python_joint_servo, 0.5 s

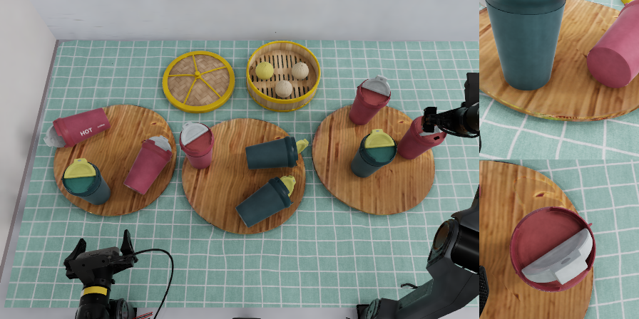R joints -27 105 -99 9 65 -23, 427 -464 220, 44 -10 -89, -9 -99 7, 99. L joints 7 -2 2 2 28 -7, 164 332 104, 90 15 -40, 20 -98 7, 100. Camera 6 1 969, 39 2 -92, 2 -100 -1
right.servo_j([-0.463, 1.837, -1.736, 0.153, 1.130, -0.403])
right.gripper.move(0.099)
left.servo_j([0.116, -0.029, 0.031, 0.038, 0.496, -0.121])
left.gripper.move(0.100)

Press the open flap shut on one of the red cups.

right.servo_j([-0.466, 1.886, -1.788, 0.198, 1.172, -0.415])
right.gripper.move(0.100)
